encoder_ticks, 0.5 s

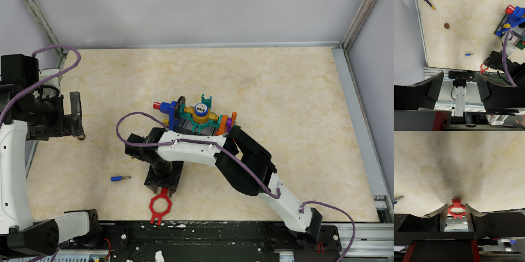R joints 67 132 104 -63 1 79, 142 107 15, -2 0 -100, -22 -98 0, 44. L joints 6 69 95 -90 0 0, 199 323 292, 42 4 -91, 9 -100 0, 85. Camera -167 -35 953, 49 4 -87, 1 -100 -4
2811,3550,3235,1337,2059,2943,44,2111,2838,3127,1021,2053,2045,85

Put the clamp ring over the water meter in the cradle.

2809,3550,3232,1341,2066,2937,39,2111,2838,3126,1021,2053,2044,86
